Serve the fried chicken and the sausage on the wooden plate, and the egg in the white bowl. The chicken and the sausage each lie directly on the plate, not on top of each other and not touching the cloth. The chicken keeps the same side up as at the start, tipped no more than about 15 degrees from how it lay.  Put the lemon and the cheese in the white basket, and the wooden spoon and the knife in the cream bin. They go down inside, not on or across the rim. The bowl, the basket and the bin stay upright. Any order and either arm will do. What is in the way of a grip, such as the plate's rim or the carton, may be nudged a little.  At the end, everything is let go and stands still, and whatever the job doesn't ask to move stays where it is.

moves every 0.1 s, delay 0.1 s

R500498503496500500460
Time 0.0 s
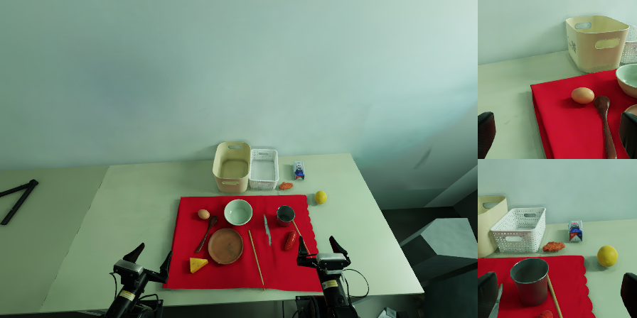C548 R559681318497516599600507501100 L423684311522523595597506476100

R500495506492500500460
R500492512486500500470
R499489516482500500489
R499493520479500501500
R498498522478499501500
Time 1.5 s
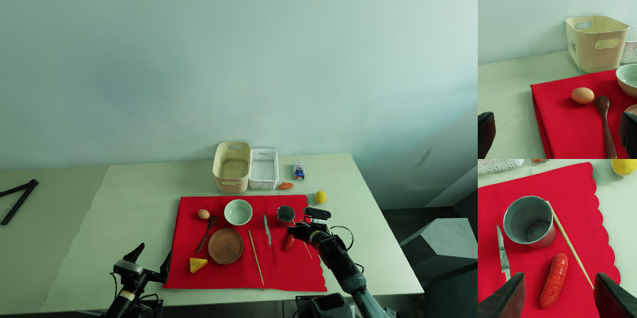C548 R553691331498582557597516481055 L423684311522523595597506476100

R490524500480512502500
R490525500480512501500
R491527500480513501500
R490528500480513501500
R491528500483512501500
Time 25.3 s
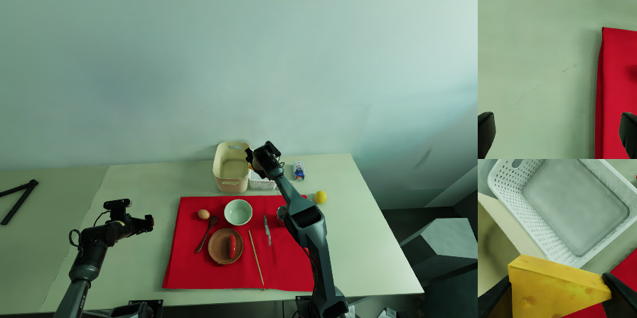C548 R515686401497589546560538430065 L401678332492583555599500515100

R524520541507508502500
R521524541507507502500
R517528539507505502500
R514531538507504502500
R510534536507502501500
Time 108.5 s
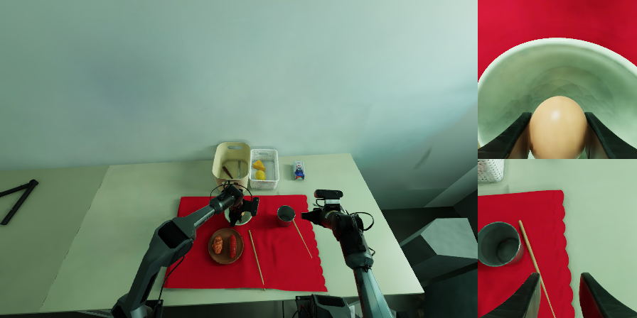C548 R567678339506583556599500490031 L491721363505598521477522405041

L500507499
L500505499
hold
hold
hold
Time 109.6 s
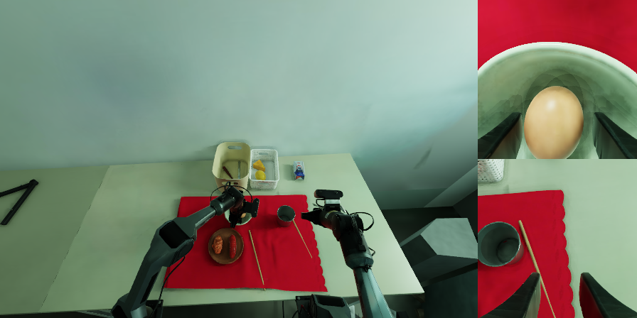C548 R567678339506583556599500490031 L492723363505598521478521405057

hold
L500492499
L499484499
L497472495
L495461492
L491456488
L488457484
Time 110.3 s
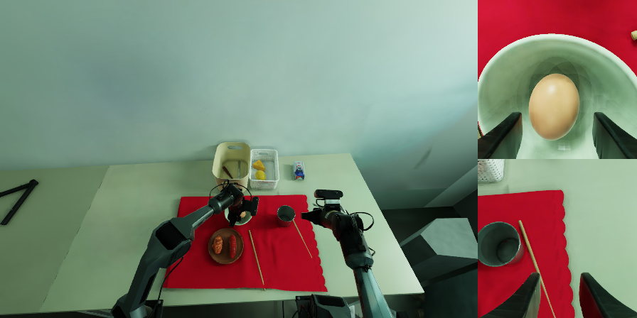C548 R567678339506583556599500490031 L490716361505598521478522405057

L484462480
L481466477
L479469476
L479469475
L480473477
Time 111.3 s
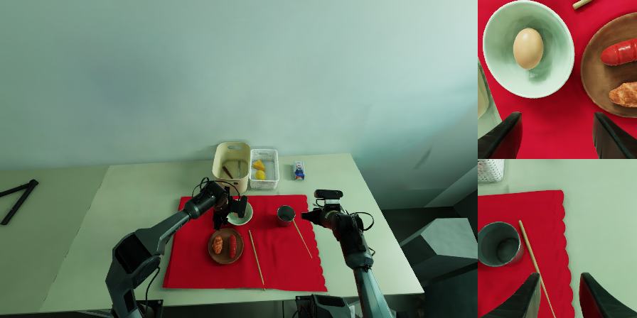C548 R567678339506583556599500490031 L479694348505597522478522405057

L498497497
L498497497
L499498497
L499499498
hold
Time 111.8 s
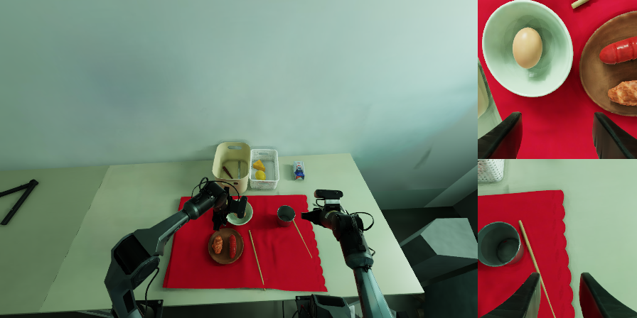C548 R567678339506583556599500490031 L479693348505597522478523405057

hold
hold
hold
hold
hold
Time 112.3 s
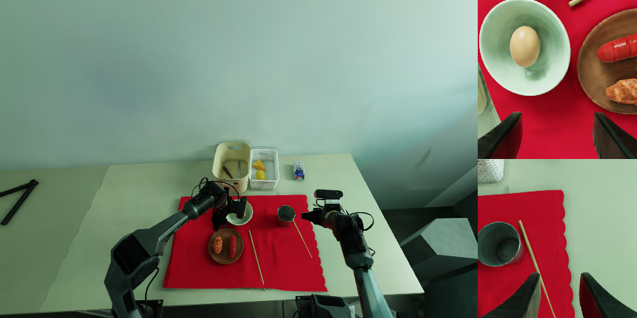C548 R567678339506583556599500490031 L479693348505598521478522405057

hold
hold
hold
hold
hold
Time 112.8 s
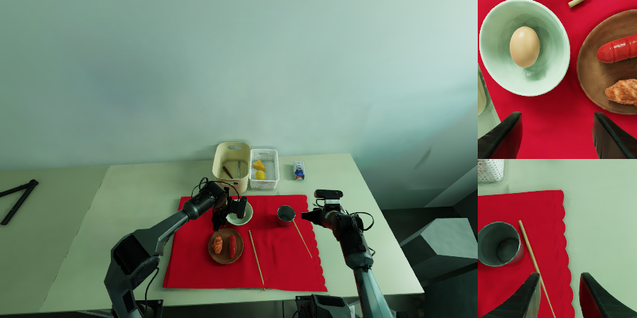C548 R567678339506583556599500490031 L479693347505598521478522405057

hold
hold
hold
hold
hold
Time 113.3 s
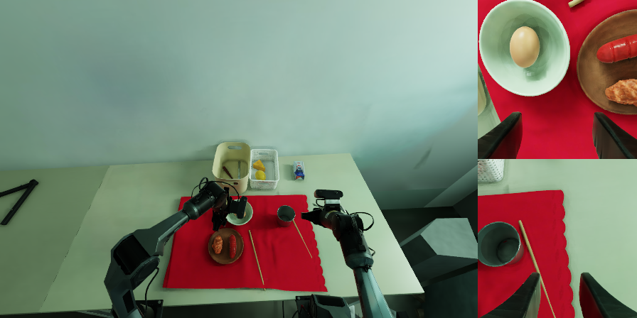C548 R567678339506583556599500490031 L479693347505598521478522405057

done
